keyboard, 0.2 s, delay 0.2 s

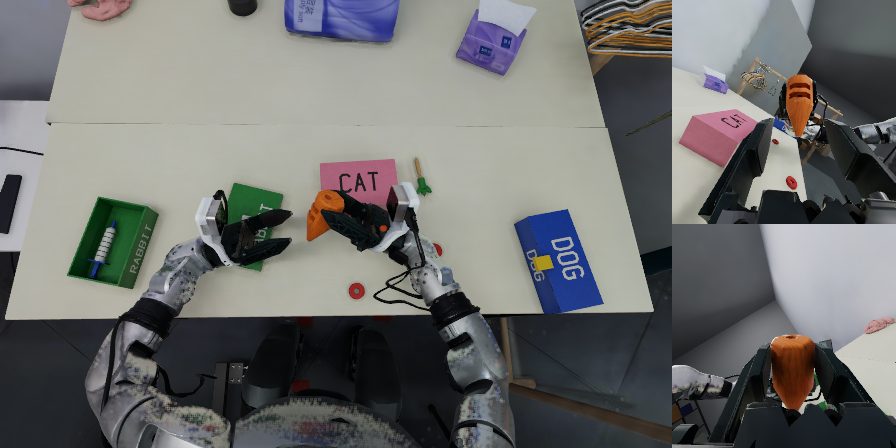R 5 499 170, -83 -49 28, -3 53 85, 40. L -61 544 147, 90 -36 22, 0 -52 -86, 55. Camera 691, 3 96 27, 100 -3 0

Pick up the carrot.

R> x40 L> d5 r2 w1
